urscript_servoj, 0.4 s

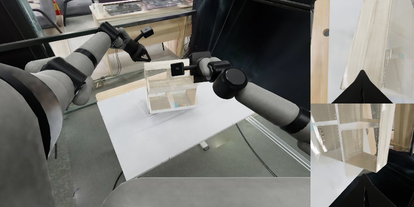R joints -24 43 -40 -134 -59 46 -61, 582 -91 305, 74 12 -67, 66 11 74, 0. L joints -53 15 -24 -53 2 23 -67, 704 89 284, 26 -66 -71, -93 -37 0, 0. Torso joints 615. Base. Camera 63 60 656, 69 0 -72, 0 -100 0
servoj([-0.4268, 0.7576, -0.6978, -2.3346, -1.0328, 0.8033, -1.0689]) # right
rq_move(255) # right
servoj([-0.9253, 0.2562, -0.4219, -0.9316, 0.0380, 0.4084, -1.1658]) # left
rq_move(255) # left
set_torso([0.615])
set_base([0.000, 0.000, 0.0000])

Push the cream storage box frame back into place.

servoj([-0.5255, 0.6326, -0.6110, -2.0870, -0.9279, 0.6368, -1.1151]) # right
servoj([-0.9052, 0.2337, -0.4129, -0.9005, 0.0136, 0.3800, -1.1546]) # left
set_base([0.000, 0.000, -0.0004])
